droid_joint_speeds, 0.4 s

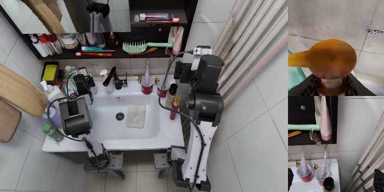R joints -10 64 108 -65 -4 -2, 265 -221 483, 93 -8 -37, -9 -100 0, 94. L joints 16 103 52 31 1 -1, 490 328 147, 91 24 -34, 26 -96 3, 30. Camera -160 -32 946, 53 -1 -85, -2 -100 -1

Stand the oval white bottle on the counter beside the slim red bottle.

[0.00, 0.00, 0.00, 0.00, 0.00, 0.00, 0.00, 0.00, 0.00, 0.00, -0.02, -0.02, 0.00, 0.79]
